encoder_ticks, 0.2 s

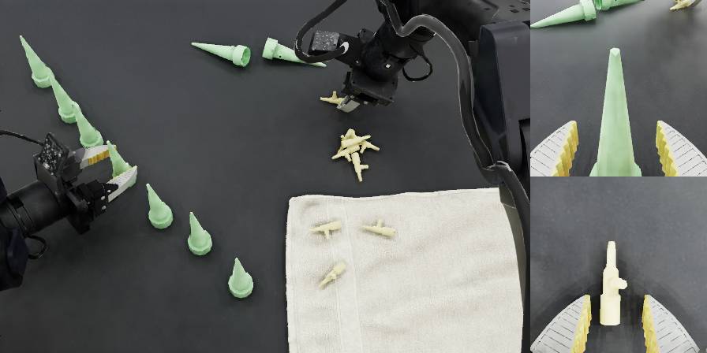R joints 11 144 115 -52 -18 -64, 499 -128 14, 9 33 -94, 96 -26 0, 26. L joints 14 127 31 67 58 24, 381 196 45, 63 -73 -26, -76 -65 1, 41. Camera -15 1 716, 48 0 -88, -4 -100 -2
2168,3691,3356,1453,1840,1317,26,2212,3495,2406,2806,2706,2326,41

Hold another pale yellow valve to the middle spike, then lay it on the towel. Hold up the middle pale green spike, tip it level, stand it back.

2168,3694,3357,1449,1840,1317,0,2211,3495,2406,2806,2706,2326,0
